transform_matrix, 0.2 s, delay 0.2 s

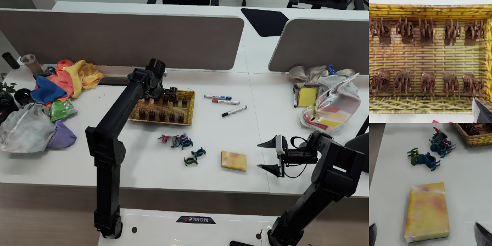R 280 -247 107, 14 93 -34, 99 -16 -2, 87. L 499 175 173, 47 -3 -88, -6 -100 1, 87. Camera -113 45 896, 56 2 -83, 5 -100 1
right matrix: 0.077 0.987 0.142 0.280 0.331 -0.159 0.930 -0.247 0.940 -0.025 -0.339 0.107; gripper: 0.087
left matrix: 0.881 -0.062 0.469 0.499 -0.052 -0.998 -0.034 0.175 0.470 0.006 -0.883 0.173; gripper: 0.087

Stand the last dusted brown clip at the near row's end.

right matrix: 0.078 0.987 0.137 0.278 0.339 -0.156 0.928 -0.245 0.938 -0.026 -0.347 0.109; gripper: 0.088
left matrix: 0.880 -0.059 0.471 0.498 -0.051 -0.998 -0.028 0.176 0.472 0.001 -0.882 0.175; gripper: 0.088
